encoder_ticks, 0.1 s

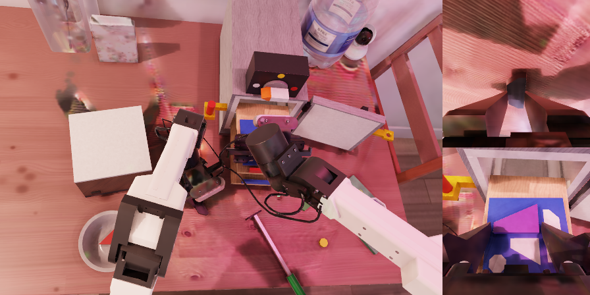R joints 41 121 106 -38 30 33, 457 -8 159, 70 -2 -71, -3 -100 1, 64. L joints -18 141 117 -84 20 136, 360 120 13, -41 -23 -88, 48 -88 0, 20. Camera 147 201 847, 38 -16 -91, -6 -99 15
2517,3422,3252,1610,2385,2424,64,1838,3656,3375,1095,2277,3597,20

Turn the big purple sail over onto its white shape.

2522,3415,3287,1567,2387,2428,64,1839,3652,3375,1094,2275,3597,11
